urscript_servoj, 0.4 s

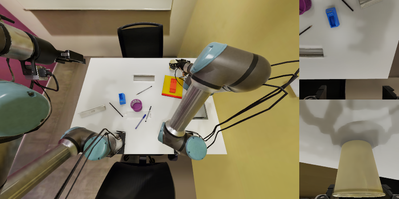R joints 64 -50 117 -199 -42 -39, 704 -236 74, 73 47 -50, -54 84 -1, 73. L joints 72 -127 111 -103 -82 -15, 374 320 439, 50 -1 -86, 2 100 0, 88. Camera 71 -14 764, 35 0 -94, 0 -100 0
servoj([1.1215, -0.8716, 2.0401, -3.4762, -0.7403, -0.6851]) # right
rq_move(42) # right
servoj([1.2549, -2.2197, 1.9409, -1.8026, -1.4252, -0.2569]) # left
rq_move(0) # left

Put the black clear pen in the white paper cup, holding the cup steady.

servoj([1.1210, -0.8864, 2.0405, -3.4614, -0.7403, -0.6857]) # right
rq_move(44) # right
